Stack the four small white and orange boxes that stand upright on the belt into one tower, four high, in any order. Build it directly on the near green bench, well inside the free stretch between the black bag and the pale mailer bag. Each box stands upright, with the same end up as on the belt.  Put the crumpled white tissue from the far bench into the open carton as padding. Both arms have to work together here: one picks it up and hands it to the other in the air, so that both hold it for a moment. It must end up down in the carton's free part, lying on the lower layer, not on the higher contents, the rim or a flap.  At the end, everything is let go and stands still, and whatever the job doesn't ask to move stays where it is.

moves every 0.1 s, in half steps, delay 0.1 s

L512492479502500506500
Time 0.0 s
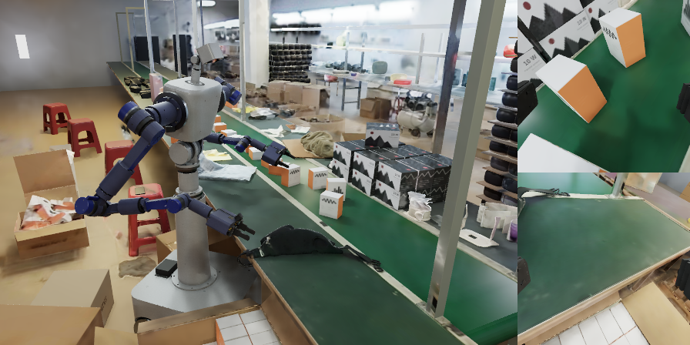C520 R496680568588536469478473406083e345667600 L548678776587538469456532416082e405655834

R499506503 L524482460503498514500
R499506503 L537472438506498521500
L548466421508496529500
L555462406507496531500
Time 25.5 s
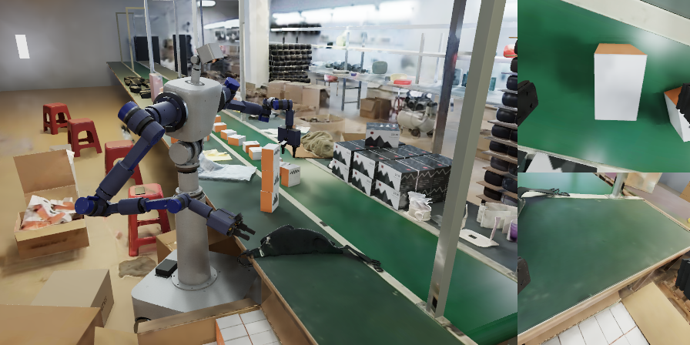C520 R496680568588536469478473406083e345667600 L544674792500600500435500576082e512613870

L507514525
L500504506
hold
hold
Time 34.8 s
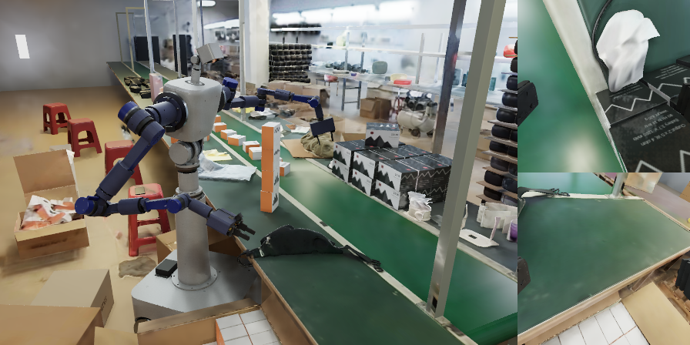C520 R496680568588536469478473406083e345667600 L615677871529596505595471514082e507600878

L540536524498490501500
L523518511
L507504502
hold
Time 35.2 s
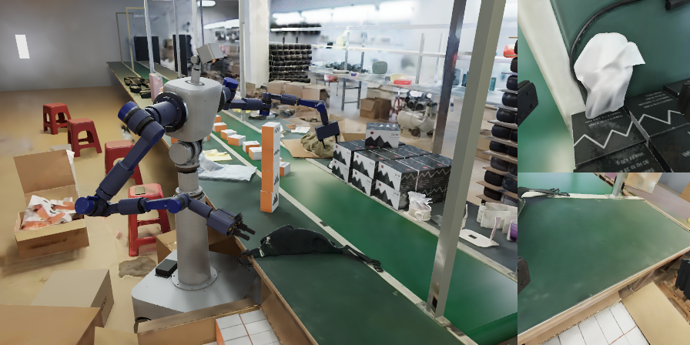C520 R496680568588536469478473406083e345667600 L620682875528596506594471518082e513604872

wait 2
L509518484497500499500
L518538468493500498500
L522554454487502500500
L526564448485502501500
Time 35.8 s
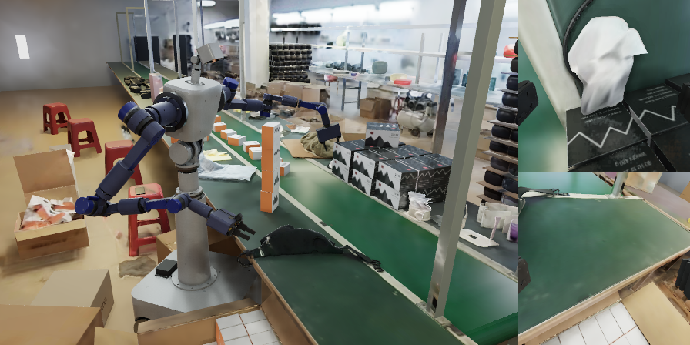C520 R496680568588536469478473406083e345667600 L624689869529596501594471519082e517607868

L528572454487500500500
L527576463489500500500
L524572479494500500500
L521566486
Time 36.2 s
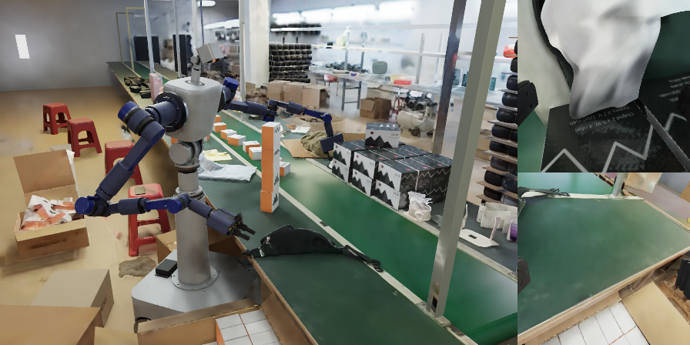C520 R496680568588536469478473406083e345667600 L629703862529595494594473521082e523613859

L514550491
L511538494
L506520494500500500460
L501508497500500500460
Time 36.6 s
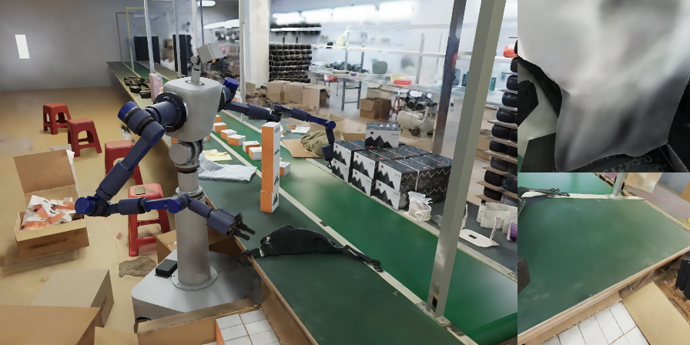C520 R496680568588536469478473406083e345667600 L632713861529596493594473521075e529619848

L500502500500500500460
L500500500500500500461
L500500500500500500461
L500500500500500500461
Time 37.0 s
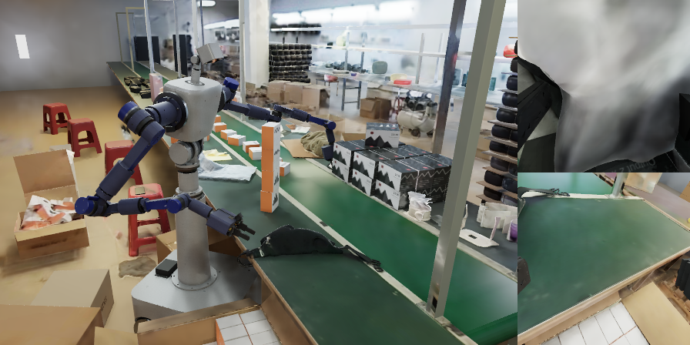C520 R496680568588536469478473406083e345667600 L632713861529596493594473521065e528618849

L490476508500500500505
L481452518
L462428524
L448410527
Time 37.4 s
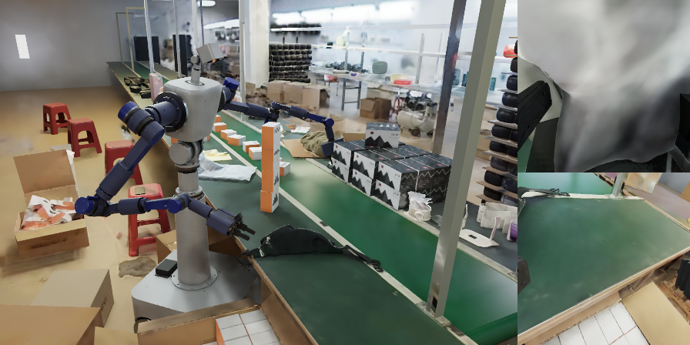C520 R496680568588536469478473406083e345667600 L628704862529595492594473522065e522614859

L428412500
L412420487
L408428463504514501500
L410434451510524503500e435474549
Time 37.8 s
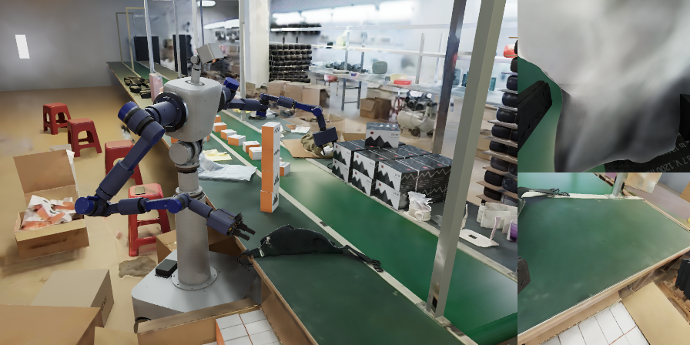C520 R496680568588536469478473406083e345667600 L611686858529595492595473517065e507605877

L421442433514538503500e459486527
L429450415516552503500
L448460402518554502500
L460466389519556500500
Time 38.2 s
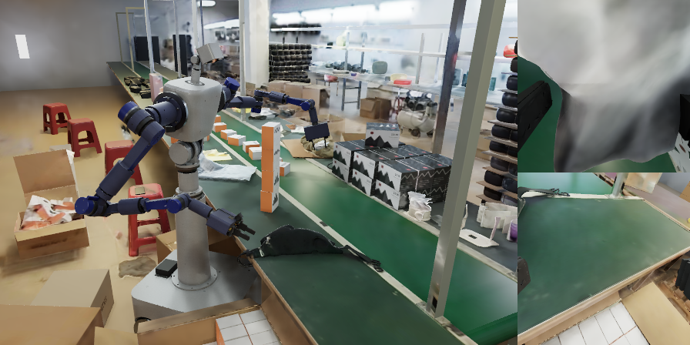C520 R496680568588536469478473406083e345667600 L597677843524597494596475486065e500602881

R513486519506498498495 L477474381518556498500
R526472537509494497495 L488480377518556496500
R542456557516490492490 L493484375517556494500
R553444572522486490490 L495486372514556493500e555538446
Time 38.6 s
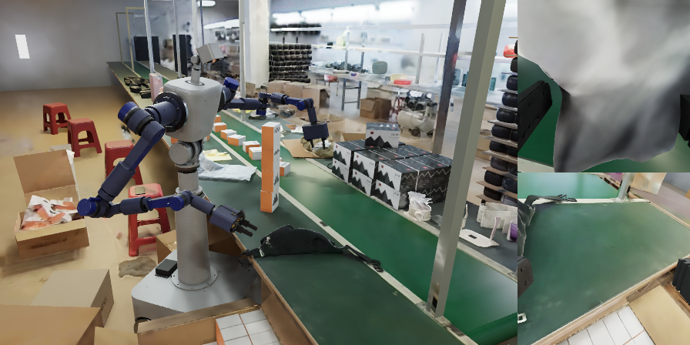C520 R501675575590536476482480404075e351669600 L592671814525597498577479439065e510606874

R561438582526484491491 L495486372514556491500e554540443
R565438587526484491495e579528506 L494488370513556489500
R568442590526484491500e585528518 L493488373512556487500
R569446592529484492500 L495486374512556485500
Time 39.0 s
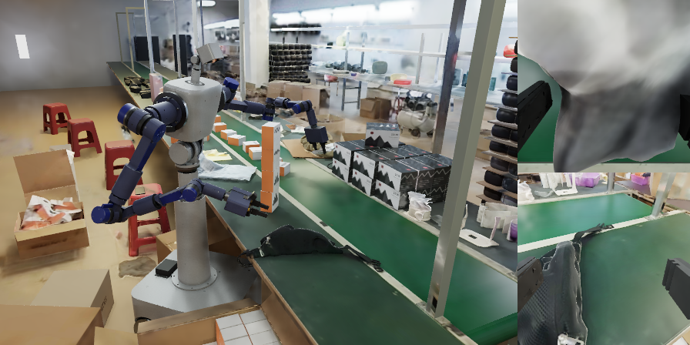C520 R514662594594532494493501400068e366674600 L591668786531595496542482411065e521612862

R570450594530484494500 L495486374509556484500
R571452598530482494500 L494486370507556485500e538526433
R571460598530484494500 L494486370507556483500e533528433
R573466597528484496500 L493486369504556482500
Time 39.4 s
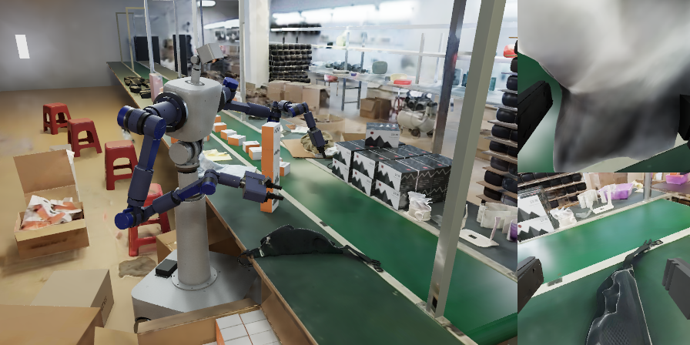C520 R530653615595528512506523403067e384677605 L590665759539591487498486401064e530615848

R574470599531484497500 L492486371500556483500
R572472602531484497500 L492486371500556483500
R573478603529482498500 L493486375498556482500
R572480602529482498500 L493486373496556482500e516520443
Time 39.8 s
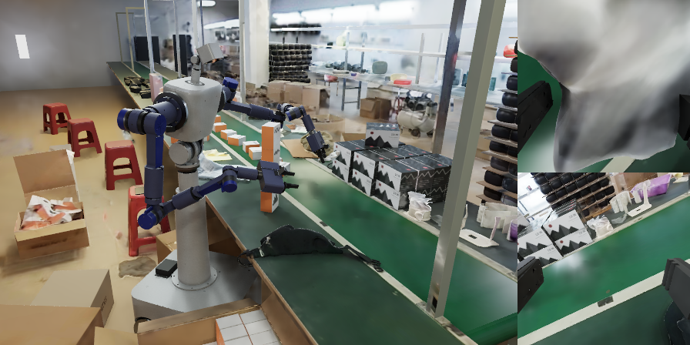C520 R545649637593522530518545412067e402676614 L588663731541585469454490412064e536617836

R572482602530484500500 L492486371494556483500e513522440
R572482602530484502500 L490486372492554484500
R568482595527484503500 L491486380491550486500
R563486586525486504500 L491488391490546489500
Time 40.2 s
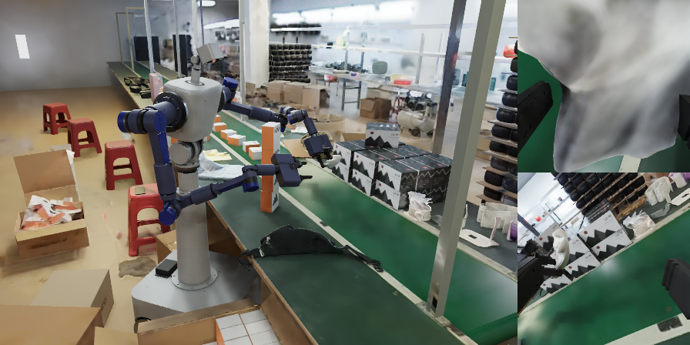C520 R559646656589515544526561425067e415673620 L587660707536579451424495435064e538619826

R550488567518490502500 L494490417493532492500
R535492549511494502500 L495492438495518498500e506508457
R517494524507498502500 L497496469497508499500e501510474
R504496505 L499498492
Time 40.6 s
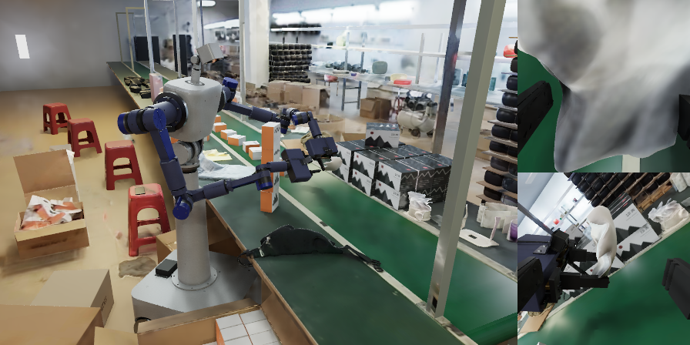C520 R569643669585511551530570435067e426669625 L586658690528574440412496453064e541619817

hold
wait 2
R526506512
R549512525
R559510534
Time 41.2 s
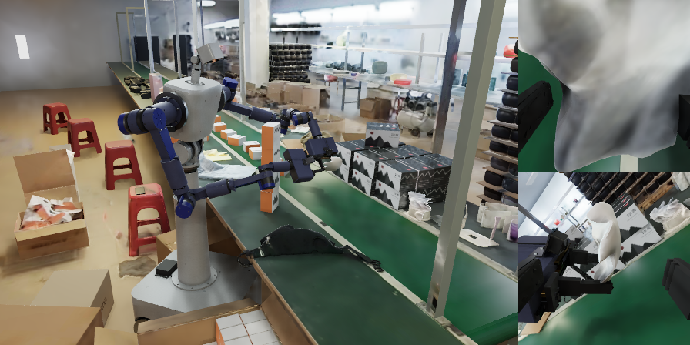C520 R574645671586511551529570435067e430667627 L586658690528574440412496453064e541620816

R564510537
R551504531
R538504524
R522502513500500500460
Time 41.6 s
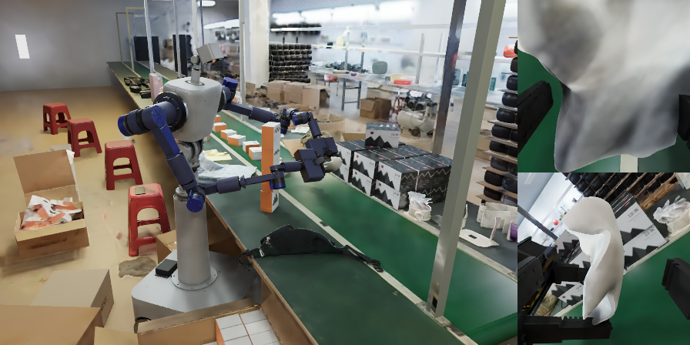C520 R585646677586511551529570435067e438662629 L586658690528574440412496453064e541620816

R506500506500500500460
R501500502500500500460
R499498503500498500462 L497500499500500500505
R500498500500500500469
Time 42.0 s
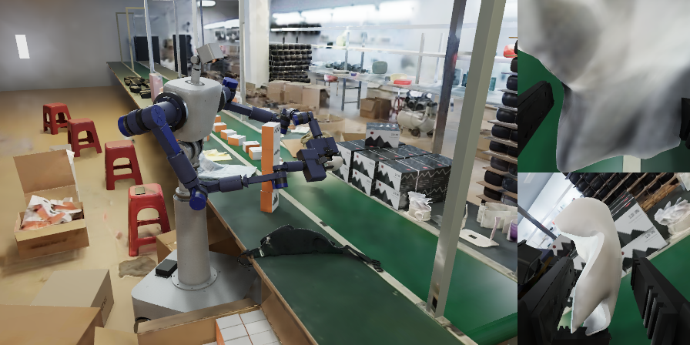C520 R586647678585511551530569435028e440661630 L587658691529575441412496452062e541620817

R500500500500500500473
R500502500502500499473
R501500502502500499473
hold
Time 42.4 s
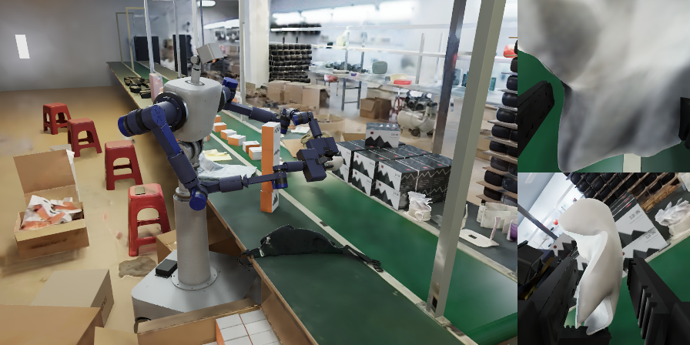C520 R586646678586510551530569435027e440661629 L587658691529575441412497452062e541620817

hold
hold
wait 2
L500500500500500500520
L498498501500502500520
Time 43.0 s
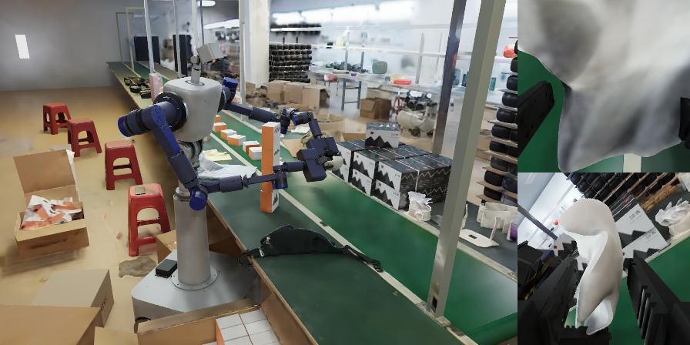C520 R586646678586510551530569435022e440661630 L587658691529575441412496452072e541619817

R500498500501500502479 L491480516500500500510
R500500500500500500487 L485462531
R500500500499500498489 L481444543
R500500500498500501492 L476432553
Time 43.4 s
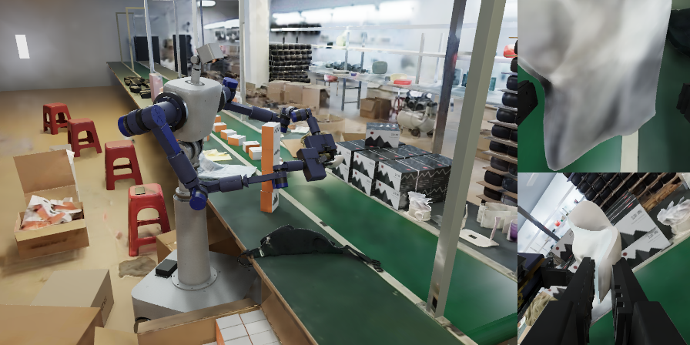C520 R586645678586510551530571436005e440661629 L584653696529575441412496452082e540618821

R484504480 L481442547
R469508460 L488456538
R455512440497502503500 L494478519
R444514427496504506500 L501494504e497506499
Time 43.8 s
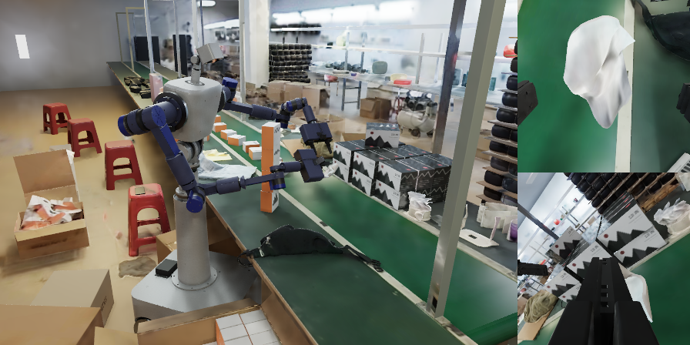C520 R582646673585511551530570435000e436664627 L580642703528575440412496453082e540614828

R432516412491506512500 Le498508494
R424518402489506517500
R423520398487508517500
R422522396488510519500
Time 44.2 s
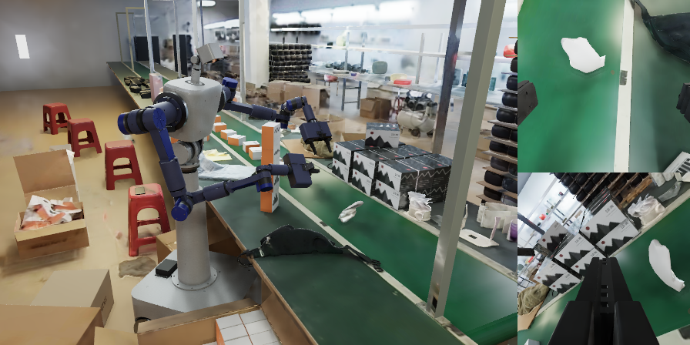C520 R567649654586522547520569431000e425670619 L580641704528575440412495453082e540615828

R421520397488510519500
R421520399488508519500
R423520398488508521500
R423520398488510521500
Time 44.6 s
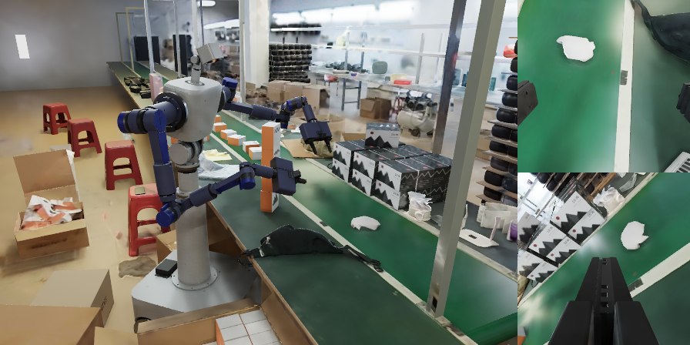C520 R547654630583541537503565424000e415674608 L580641704528575440412495453082e540615828

R421520397488510521500
R421522399490508520500
R421528399490508520500
R419532399491510522500
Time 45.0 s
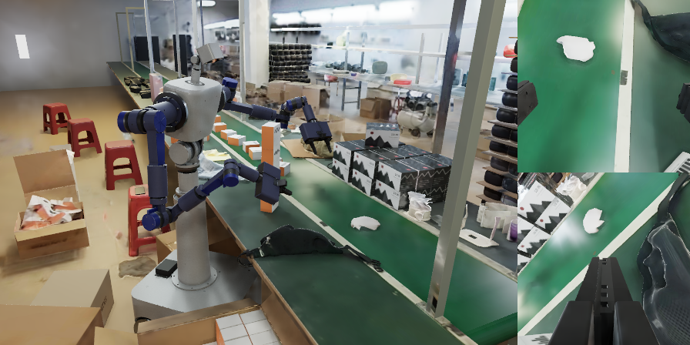C520 R532658611579554529489559420000e409674596 L580641704528575440412495453082e540615828

R420536401491510522500
R421538403491508522500
R421544405493508522500
R420550407493510522500
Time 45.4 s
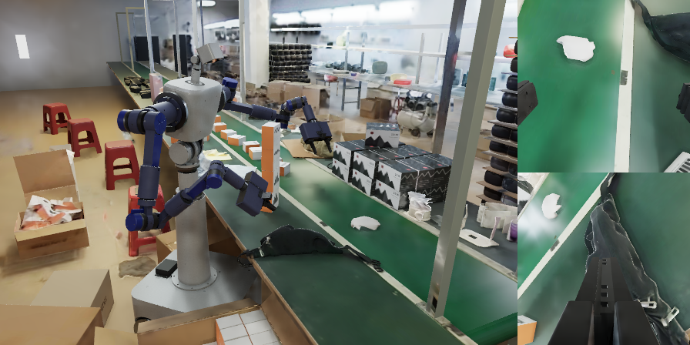C520 R513667587569570520472550418000e398673583 L580641704528575440412496453082e540615828

R420556412493510522500
R421560416493508522500
R422564419494508524500
R423570421495510523500
